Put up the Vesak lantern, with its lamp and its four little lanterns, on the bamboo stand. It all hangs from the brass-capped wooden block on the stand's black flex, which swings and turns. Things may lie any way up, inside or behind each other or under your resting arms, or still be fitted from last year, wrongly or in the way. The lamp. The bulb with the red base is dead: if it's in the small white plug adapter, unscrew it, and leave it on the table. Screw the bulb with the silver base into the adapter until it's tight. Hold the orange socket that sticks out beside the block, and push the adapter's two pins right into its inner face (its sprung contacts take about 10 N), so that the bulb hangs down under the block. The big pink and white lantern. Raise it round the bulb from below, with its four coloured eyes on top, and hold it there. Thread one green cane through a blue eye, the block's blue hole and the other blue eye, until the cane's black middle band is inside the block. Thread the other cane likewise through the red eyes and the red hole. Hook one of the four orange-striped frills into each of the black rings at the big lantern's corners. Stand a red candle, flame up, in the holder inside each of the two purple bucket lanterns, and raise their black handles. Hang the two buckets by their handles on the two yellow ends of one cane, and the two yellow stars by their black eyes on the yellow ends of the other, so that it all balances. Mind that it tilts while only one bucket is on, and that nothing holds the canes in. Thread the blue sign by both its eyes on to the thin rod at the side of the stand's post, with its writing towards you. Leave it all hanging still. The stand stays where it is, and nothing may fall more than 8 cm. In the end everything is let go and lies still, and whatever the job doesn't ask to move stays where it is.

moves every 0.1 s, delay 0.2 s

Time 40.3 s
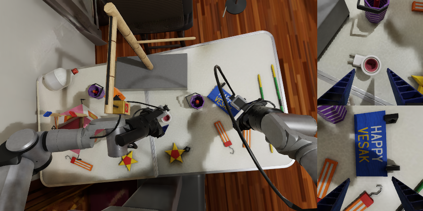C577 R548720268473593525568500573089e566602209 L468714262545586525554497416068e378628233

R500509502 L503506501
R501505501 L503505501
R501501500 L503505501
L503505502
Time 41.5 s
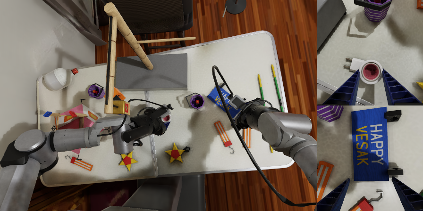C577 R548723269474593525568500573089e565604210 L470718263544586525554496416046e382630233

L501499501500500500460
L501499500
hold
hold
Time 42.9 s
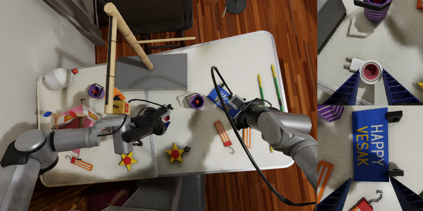C577 R548723269473593524567500574083e565605210 L470718263544586525554497416046e382629233

hold
R500505501
R500505501
R499504501
R500501500
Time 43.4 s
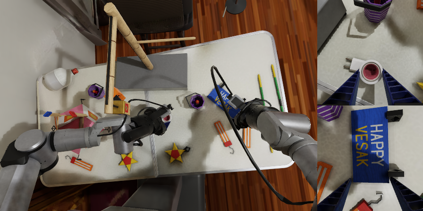C577 R548724269474593525568500574082e564605211 L470718263544586525554497416046e382629233

R500500498
R500499498
R500500498500500500460
R499502499500500500460
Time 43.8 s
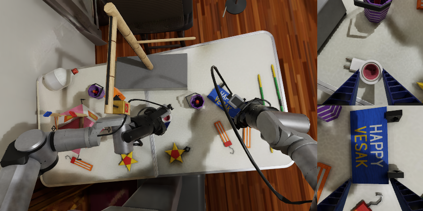C577 R548724269474593525568500574082e564606211 L470718263544586525554497416046e382629233

R499502499500500500460
R499502499500500500460
R499502499500500500460
R499502499
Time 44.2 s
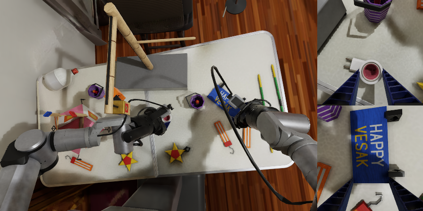C577 R548724270474593525568499574074e564605211 L470718263544586525554497416046e382629233

R500500498
R500499498
R500499498
R500500500
hold
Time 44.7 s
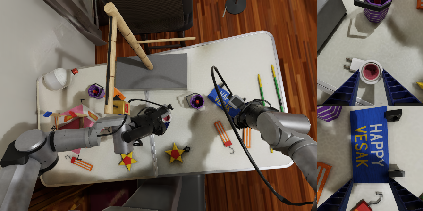C577 R548724269474593525568499574074e565605210 L470718263544586525554497416046e382629233

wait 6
R500486500 L500489500
R500472500 L500477500
R500467510506496499490 L496467501502498496490
R499470518511493499490 L491464499503495493490
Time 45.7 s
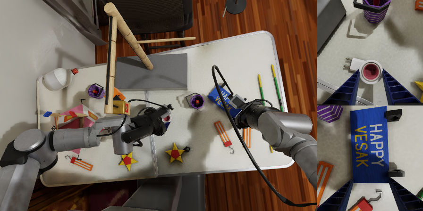C577 R549718270474593525568499573074e566602209 L471714263544586525554497416046e379628233

R500478524514492499490 L484472494503493490490
R500485528516491499490 L483479492504492488490
R500487527516492499490 L480484491504490488490
R501485528517493498490 L481483491504490487490e465513459
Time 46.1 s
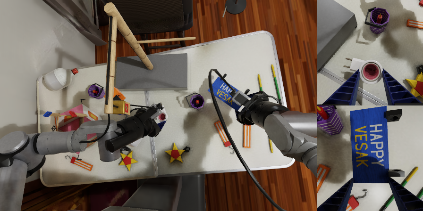C577 R549709279472588539559483579074e569597206 L465701263553578534561494421046e368627228

R500482528517493498490 L480484491503491487490e467512455
R498481527516493498490 L480485491503490487490
R497478527517493498490 L480484492504490487490
R497476527517494498490 L480484491504490487490
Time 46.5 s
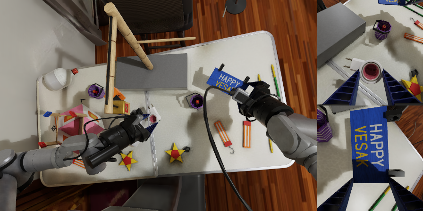C577 R548701292469575558547459578074e570600202 L457693261561562549570485431046e354632211

R499486516510498499490 L487491495502494492490
R498485516510498499490 L487492494501494493490
R495479521514495497490 L484486496503492490490
R497483517510498499490 L486493494502494493490
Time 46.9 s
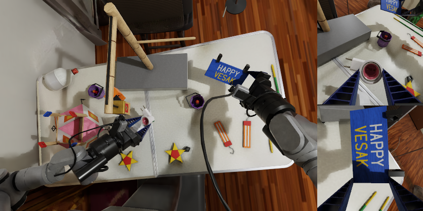C577 R547693301467565569539443572074e569605198 L452687259564551558575478437046e348634195

R498482516510498499490 L486493494502494493490
R495477521514496497490 L484487495504492489490
R496482515511498498490 L488492494502494492490
R497481515511498497490 L486492494501494492490
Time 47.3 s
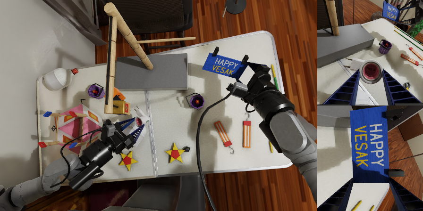C577 R545686308466555576534431564074e568611195 L447682258564540565577472443046e346634182

R493475519515496495490 L484484495504492489490
R494482513510498498490 L487493495502494493490
R497483511510499498490 L486493495501493493490
R494477515515497494490 L483486496504491489490
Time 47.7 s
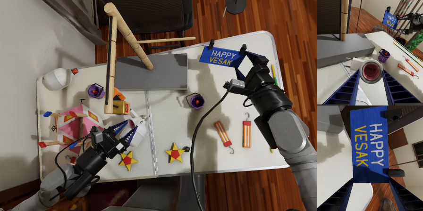C577 R543678314465544583528420554074e564620192 L441678256562531572578464448046e350635164

R493474516517497494490 L479485493504490487490
R495474514517498493490 L476487493503489487490
R495476511516498493490 L477486493503489487490
R495477508516498492490 L478486493504489488490
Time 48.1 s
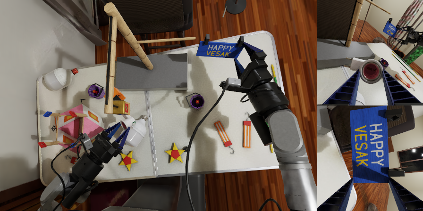C577 R540668320465528589516408535074e557630190 L435671255557515581576453455046e361634147

R496479506516498492490 L479487494504490489490
R496480504515498492490 L480488494503491489490
R499487503509499496490 L488494496502495494490
R501494502 L495500498
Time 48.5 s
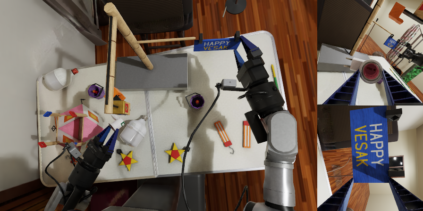C577 R537660322463512592502401514074e548639190 L427664253546501589573442463046e374633135

R501499501
hold
hold
hold
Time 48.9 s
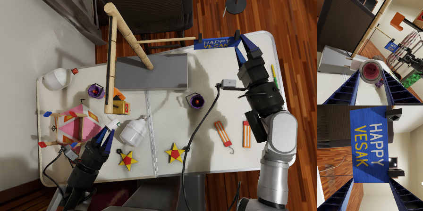C577 R537659322464510593502401511074e545641190 L425664252545500589573442464046e377632132

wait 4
R498500499
R496500499500501500490
R495501499
R494502499
R495502499
R495501499
R494501499
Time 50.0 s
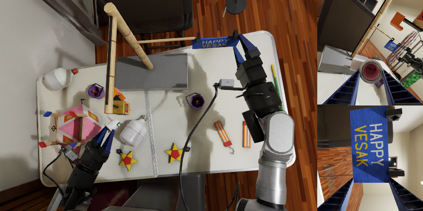C577 R536659322464510593502401511074e545641190 L425664252545500589573442464046e377632132

R495501499
R495501499
R495502499
R494501499
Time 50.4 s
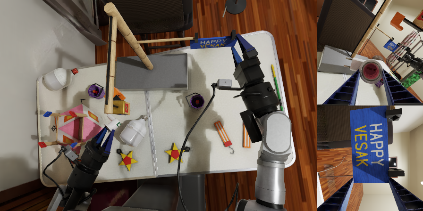C577 R534659322464510593502401511074e544642190 L425664252545500589573442464046e377632132

R494501499
R494500499
R495500499
R495500499
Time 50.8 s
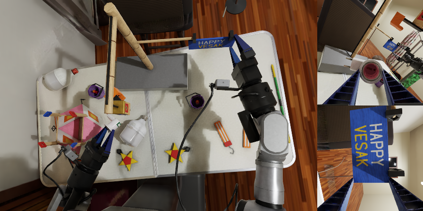C577 R533659322464510593502401511074e544642189 L425664252545500589573442464046e377632132

R495501499
R496501499
R497501499
R499501499
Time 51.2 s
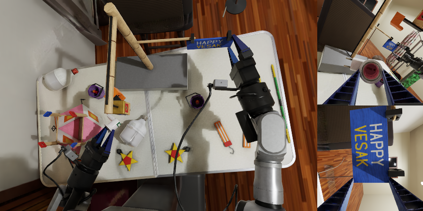C577 R531659322464510593502401511074e544642189 L425664252545500589573442464046e377632132

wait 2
R497501499
R494501499
R492500500
R495500500
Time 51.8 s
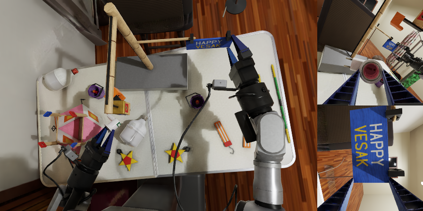C577 R530659322464510593502401511074e544642189 L425664252545500589573442464046e377632132

R495500499
R494500499
R493501499
R495501500
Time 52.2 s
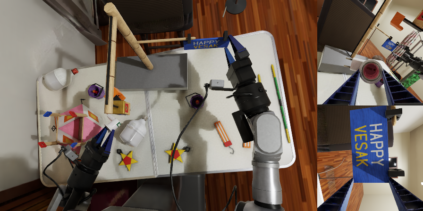C577 R528659322464510593502401511074e544642189 L425664252545500589573442464046e377632132

R495501500
R493500500
R492499499
R495500499
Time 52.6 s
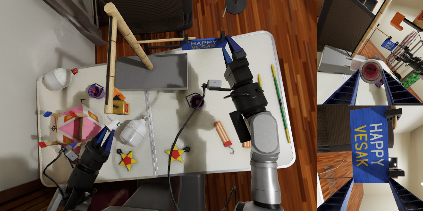C577 R526659322464510593502401511074e544642189 L425664252545500589573442464046e377632132

R495500499
R494501500
R493501499
R495500500
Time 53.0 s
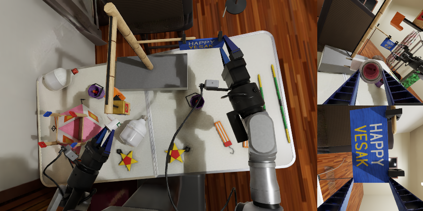C577 R524659322464510593502401511074e544642189 L425664252545500589573442464046e377632132

R494500500
R494500499
R493499499
R495500500
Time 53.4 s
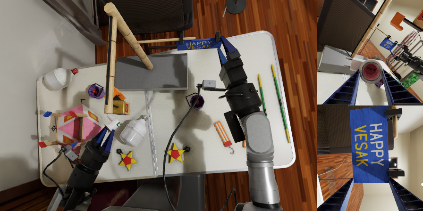C577 R522659322464510593502401511074e544642189 L425664252545500589573442464046e377632132

R495501500
R494500500
R492499500
R494498500
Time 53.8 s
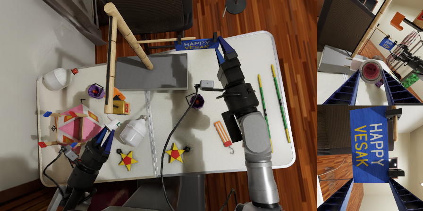C577 R521660322464510593502401512074e544642189 L425664252545500589573442464046e377632132

R494499500
R493499500
R492499500
R494499500
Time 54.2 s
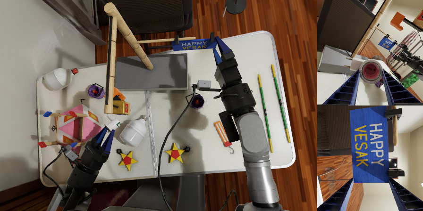C577 R518659322464510593502401512074e544642189 L425664252545500589573442464046e377632132

R495499500
R494499500
R492498500
R494499500
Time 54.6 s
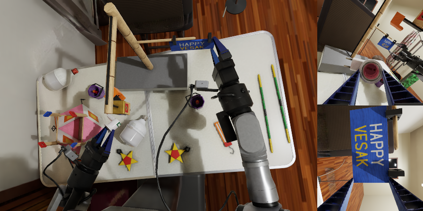C577 R517659322464510593502401512074e545642189 L425664252545500589573442464046e377632132

R494499500
R493499500
R492499500
R494499500
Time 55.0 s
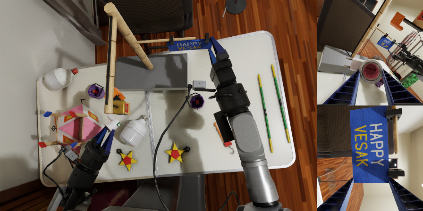C577 R515659322464510593502401512074e545641189 L425664252545500589573442464046e377632132

R495499500
R494498500
R492498500
R493499499
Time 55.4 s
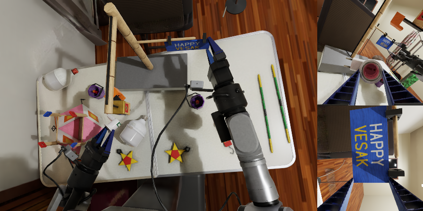C577 R513659322465510593502401512074e546641190 L425664252545500589573442464046e377632132

R494499499
R494499500
R492499500
R494499500
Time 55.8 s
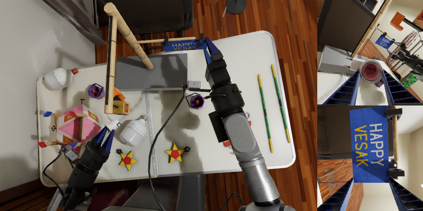C577 R511659322464510593502401511074e546640190 L425664252545500589573442464046e377632132

R497499500
hold
hold
hold
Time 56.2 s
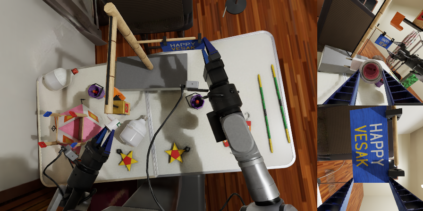C577 R509659322464510593502401511074e547639191 L425664252545500589573442464046e377632132

R497499500
R496499500500501500490
R496499500
R495499499
R495499500
R495500500
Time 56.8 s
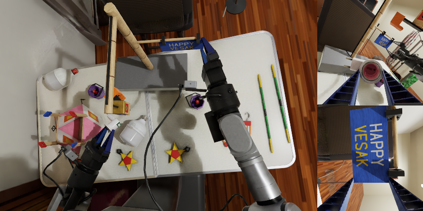C577 R508659322465510593502401511074e548639192 L425664252545500589573442464046e377632132

R496500500
R496500500
R495499500
R496499500
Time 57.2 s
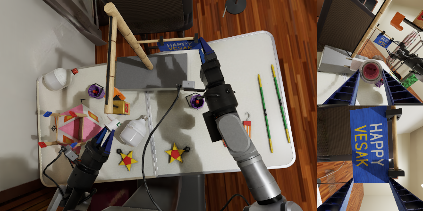C577 R506659322465510593502401512074e548638193 L425664252545500589573442464046e377632132

R496500500
R496500500
R495500500
R495499500
